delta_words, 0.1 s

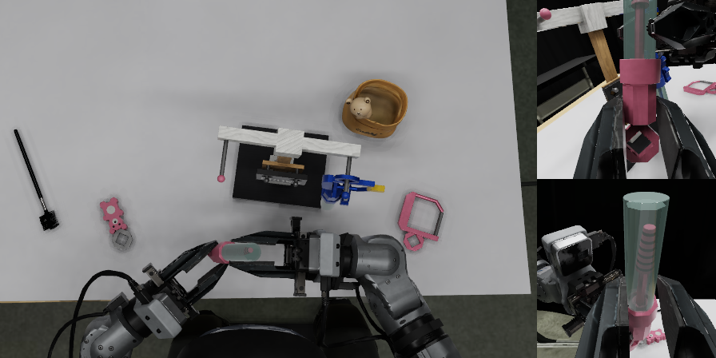R -34 828 66, -97 -25 3, 4 -5 100, 20. L -63 871 66, 78 -11 62, 62 32 -72, 22. Camera 1028, 0 98 18, 100 0 0

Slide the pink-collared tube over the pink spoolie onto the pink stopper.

R left 1 down 8 near 1 tipnear 2 ccw 1 tipright 1 close 20 L right 2 up 7 near 1 tipaway 2 tipright 1 close 22
